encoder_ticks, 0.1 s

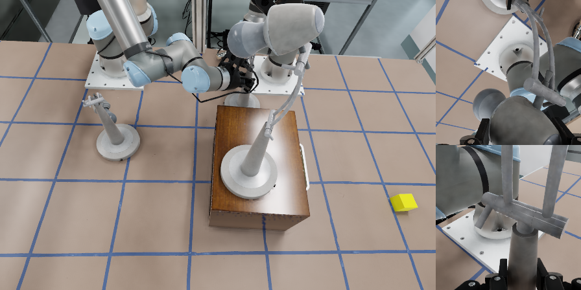R joints 124 -73 116 -120 -31 -105, 197 198 170, -56 66 -50, 76 64 0, 30. L joints -99 -73 -92 -136 105 38, 197 272 419, -45 32 -83, -75 -64 16, 67. Camera 869 26 825, -50 6 -87, 1 100 7
3464,1215,3372,680,1699,859,30,916,1217,1001,506,3237,2485,67

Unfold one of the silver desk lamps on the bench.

3464,1215,3372,680,1699,859,0,861,1187,1029,484,3245,2406,28
